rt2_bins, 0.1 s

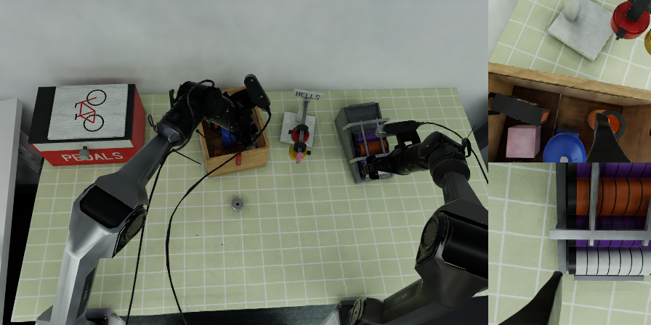R 353 -413 86, 28 3 -96, 14 -99 1, 100. L 435 -76 149, 19 -49 -85, -93 -36 0, 36. Camera -1 -7 909, 41 -6 -91, -5 -100 4

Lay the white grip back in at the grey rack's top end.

0 129 128 124 128 128 128 0 128 128 128 128 128 128 167
